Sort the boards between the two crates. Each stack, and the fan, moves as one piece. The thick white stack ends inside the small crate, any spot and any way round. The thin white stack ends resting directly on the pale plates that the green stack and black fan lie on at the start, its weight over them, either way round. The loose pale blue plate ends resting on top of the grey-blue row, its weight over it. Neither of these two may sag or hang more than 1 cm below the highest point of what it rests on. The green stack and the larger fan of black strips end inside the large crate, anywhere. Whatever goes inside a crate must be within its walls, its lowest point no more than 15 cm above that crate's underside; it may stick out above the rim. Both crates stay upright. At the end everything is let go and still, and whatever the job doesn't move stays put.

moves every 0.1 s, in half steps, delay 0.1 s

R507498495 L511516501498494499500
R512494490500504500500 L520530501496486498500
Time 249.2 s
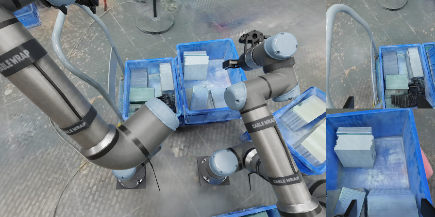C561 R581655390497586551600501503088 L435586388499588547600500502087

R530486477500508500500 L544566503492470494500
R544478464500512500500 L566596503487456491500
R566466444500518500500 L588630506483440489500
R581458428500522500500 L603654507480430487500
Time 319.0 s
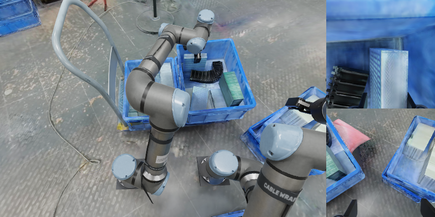C561 R618634321524587544588500452088 L547705450500599512499488599054

L501512494487500500460
L500508496493500501460
L501504498
L501502498498500499460
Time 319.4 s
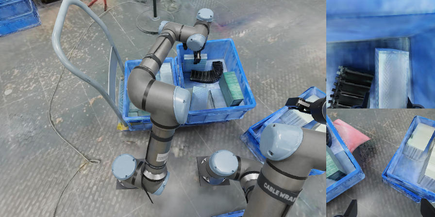C561 R618634321524587544588500452088 L547706450500600508499492600033

L500502500500500500467
L500502500500500500467
L500502500500500500467
hold
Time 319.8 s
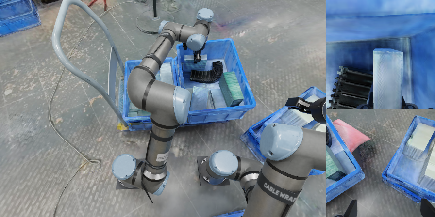C561 R618634321524587544588500452088 L547706450500600508499492600033

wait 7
L501480498
L501460498
L500422496
L502384496
L500358491503502499490
L500340487503506499490
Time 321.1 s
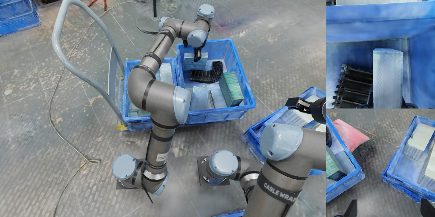C561 R618634321524587544588500452088 L547698449500600506499494600033

L496328464503520499490
L490324445503534499490
L486330425503550499490
L483340412503560499490
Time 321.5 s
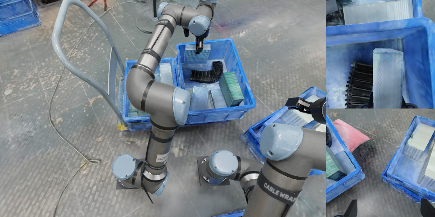C561 R618634321524587544588500452088 L546676444501600507511493599033

L483360412503560499490
L485378417503556499490
L488404433503546499490
L490426447503536499490
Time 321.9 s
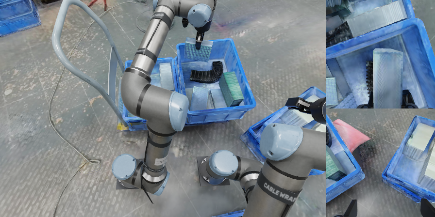C561 R618634321524587544588500452088 L544662434503600506534493594033

L494448465503522499490
L496466478502514501490
L498476487502508501490
L499484493
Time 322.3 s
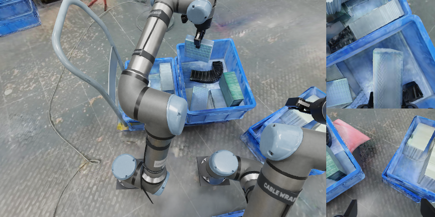C561 R618634321524587544588500452088 L544659431503600506541493591033

L500486496
L499488497
L501490498
L501492498
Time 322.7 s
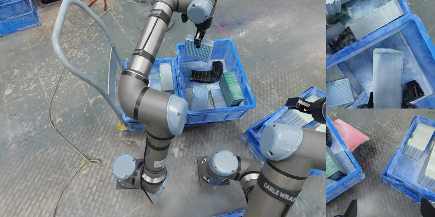C561 R618634321524587544588500452088 L544658431503600506542493591033

L500494500
hold
hold
hold
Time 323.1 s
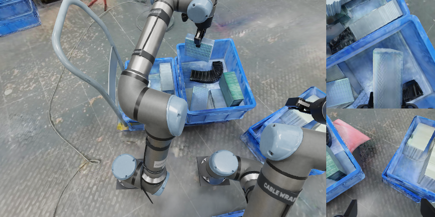C561 R618634321524587544588500452088 L544657431503600507542492590033

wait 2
L491502495501510498490
L482500491501520498490
L462500482501544498490
L443498475501564498490
L424498464500586500490
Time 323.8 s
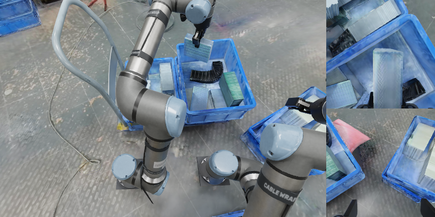C561 R618634321524587544588500452088 L541657429504600507552492585033

L411498458500600500490
L404498454500608500490
L399498451500614500490
L396500449502616501490
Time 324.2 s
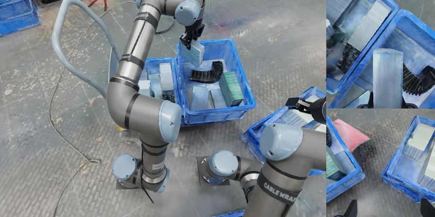C561 R618634321524587544588500452088 L530656425507600505582492557033

L393502446501616503490
L390506439503616508490
L388510434505616512490
L384514428509616518490
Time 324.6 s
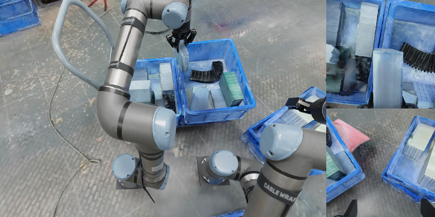C561 R618634321524587544588500452088 L518656418506600502599493511033

L382518424513614523490
L381520421514614525490
L380522419516614526490
L379530416516614526490
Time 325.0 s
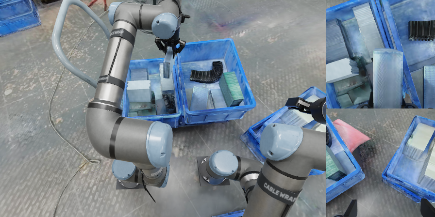C561 R618634321524587544588500452088 L502658407498600507591505458033

L379538416516614526490
L378568410515612524490
L378596406514612521490
L384632407510604515490
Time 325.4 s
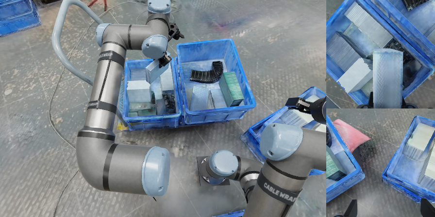C561 R618634321524587544588500452088 L489663398494599515565515426033

L393658407506596510490
L403678410504588505490
L408688413503580504490
L420696424502566501490
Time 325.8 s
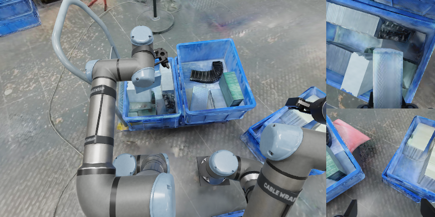C561 R618634321524587544588500452088 L476682387497598519531519407033

L432700432502554501490
L450692449500538500490
L464682461500524500490
L478658473500514500490
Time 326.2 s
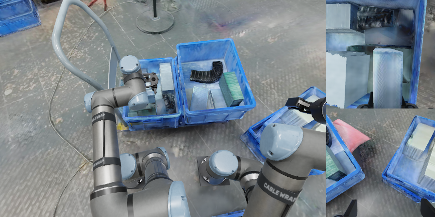C561 R618634321524587544588500452088 L467708379501598520510519402033

L486636479500506500490
L492616485
L495602488
L498582490
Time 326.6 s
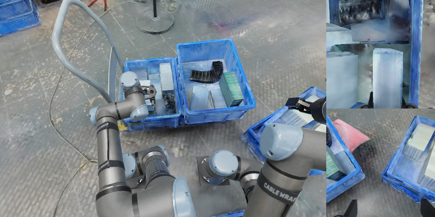C561 R618634321524587544588500452088 L466722377502598520508520402033

L499568493
L500546496
L499530497
L499518497
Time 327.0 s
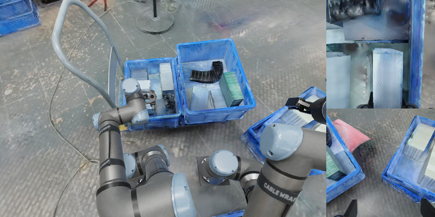C561 R618634321524587544588500452088 L466728377502598520508520402033

L501510498
L501506498
L500504500
hold
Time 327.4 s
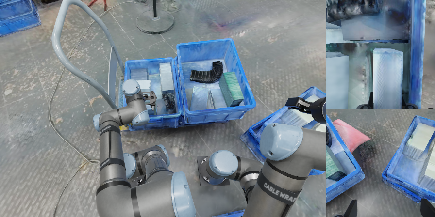C561 R618634321524587544588500452088 L466729376502598520508520402033

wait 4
L500502500
L501502498
L501504498
L501506498
L500506500
L500506500
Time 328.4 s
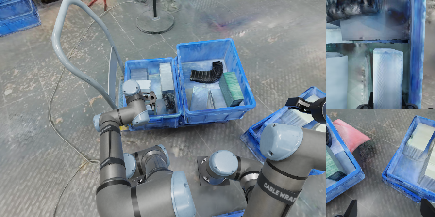C561 R618634321524587544588500452088 L466730376502598520508519402033

L500506500
L500506500
L500506500
L500506500
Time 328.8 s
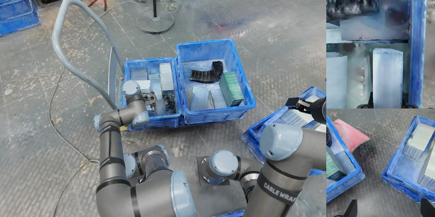C561 R618634321524587544588500452088 L466730376502598520508519402033

L500506500
L500506500
L500508500
L500506500
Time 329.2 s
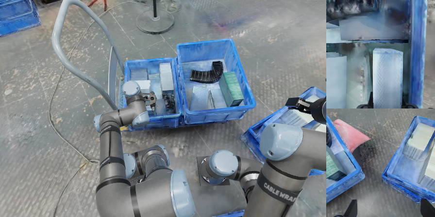C561 R618634321524587544588500452088 L466731376502598520508519402033

L500506500
L500500500
hold
L501498498
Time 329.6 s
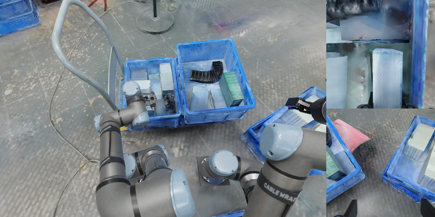C561 R618634321524587544588500452088 L466731377502598520508520402033

L501496498
L501496498
hold
hold
hold
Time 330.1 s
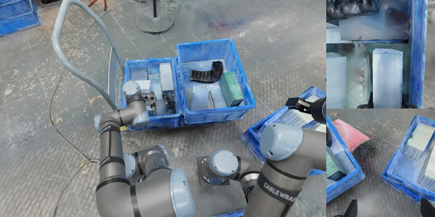C561 R618634321524587544588500452088 L466731376502598519508519402033

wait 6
L500504500
L499506502
L499506502503500499514
L500506500501500498507
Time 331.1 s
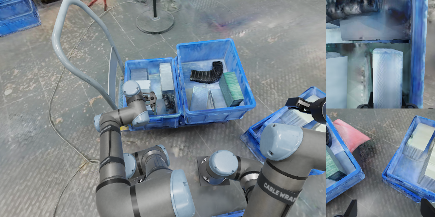C561 R618634321524587544588500452088 L466731377502598520508520402033

L500506500500500500507
L500502500500500500507
L500502500500500500507
hold
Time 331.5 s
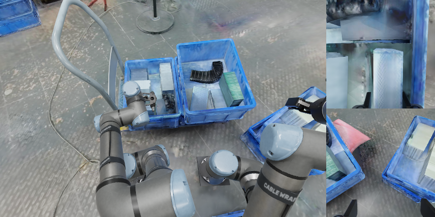C561 R618634321524587544588500452088 L466731377502598521508520402040

hold
hold
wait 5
L500500500500500500507
L500500500500500500507
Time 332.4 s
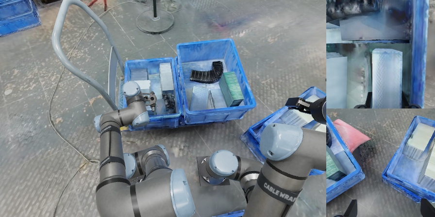C561 R618634321524587544588500452088 L466731377502598520508520402040

L500498500500500500507
L500498500500500500507
hold
hold
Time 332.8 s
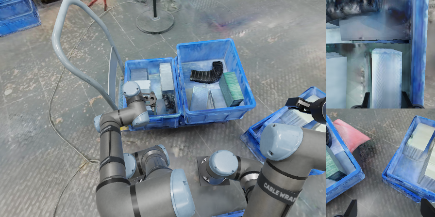C561 R618634321524587544588500452088 L466732376502598520508520402047

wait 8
L500482496
L500462491
L503424490
L506390492
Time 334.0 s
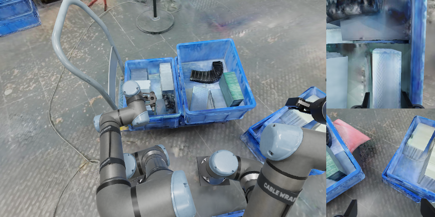C561 R618634321524587544588500452088 L466728376502598520508520402047

L523358512
L541334533
L567322549496502500500
L589318558490504502500
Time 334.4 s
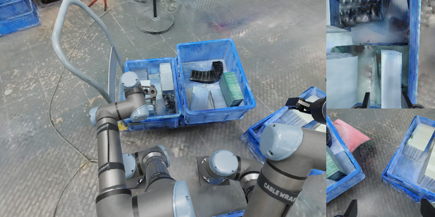C561 R618634321524587544588500452088 L470708379502598520508520402047

L623334554478510502500
L649350547469514504500
L676378534456520506500
L696398522447524506500
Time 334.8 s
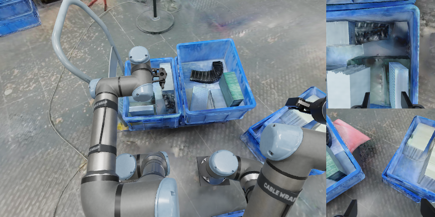C561 R618634321524587544588500452088 L484691385502599511503511401047

L709416515442526508500
L715424509439528508500
L720436508436528509500
L723442507436528509500
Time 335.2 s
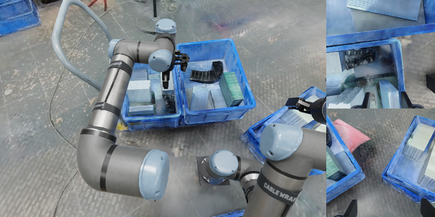C561 R618634321524587544588500452088 L508680387499599486492486401047

L720474517444524507500
L714506527453522507500
L689542536466514505500
L665570542478510504500
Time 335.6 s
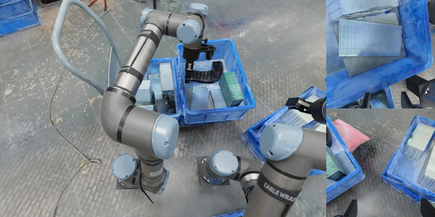C561 R618634321524587544588500452088 L534677390494594465483465408047

L634580541487506502500
L609580537493502501500
L581568531
L559554525
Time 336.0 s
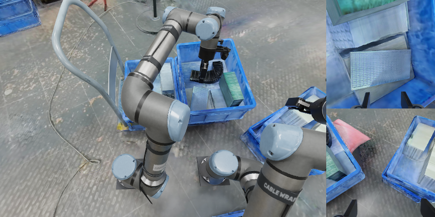C561 R618634321524587544588500452088 L550686395492592460482460410047

L539536516
L524522510
L513514505
L508508502
